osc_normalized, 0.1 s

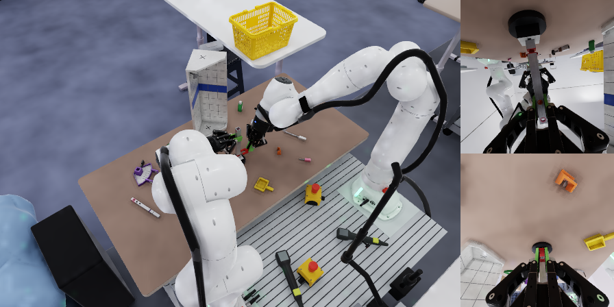R 417 -49 61, 4 35 -93, -99 16 1, 15. L 429 15 160, -11 -98 -17, 99 -11 0, 19. Camera -274 578 1171, 50 -38 -78, -60 -80 0

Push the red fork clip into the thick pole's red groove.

[0.001, 0.006, 0.000, 0.000, 0.000, 0.000, 1.00, 0.000, 0.000, 0.000, 0.000, 0.000, 0.000, 0.99]
